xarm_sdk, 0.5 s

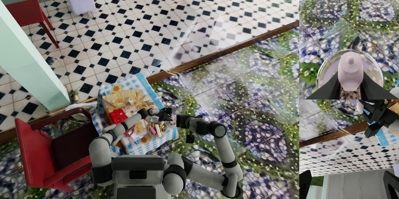R 278 -255 396, 58 -2 -82, 3 100 -1, 89. L 407 -219 100, -17 -85 -50, -98 20 -1, 22. Camera -99 -23 1267, 50 -2 -87, -1 -100 2
right.set_servo_cartesian([278.3, -255.5, 396.1, -179.6, 35.4, 178.4])
right.set_gripper_position(840)
left.set_servo_cartesian([407.1, -219.1, 99.9, -179.3, -59.8, -102.4])
left.set_gripper_position(210)

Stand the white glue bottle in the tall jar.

left.set_servo_cartesian([408.1, -218.9, 99.0, -179.1, -59.8, -103.0])
left.set_gripper_position(473)
